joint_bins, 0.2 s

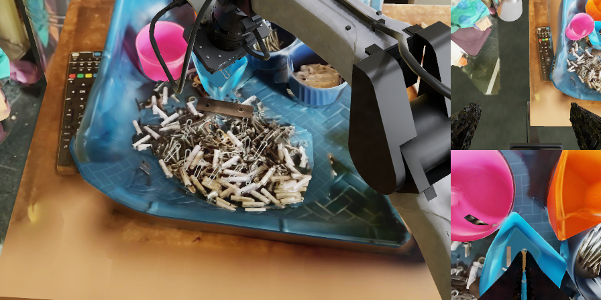R joints 35 143 132 -56 0 -7, 471 50 54, 31 21 -93, 65 -76 4, 6. L joints 12 77 98 -85 5 11, 272 324 296, 45 1 -90, 0 -100 -1, 94. Camera -119 -3 717, 54 4 -84, 6 -100 0

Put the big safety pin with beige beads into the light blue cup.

128 128 127 128 128 128 0 128 128 128 128 128 128 255
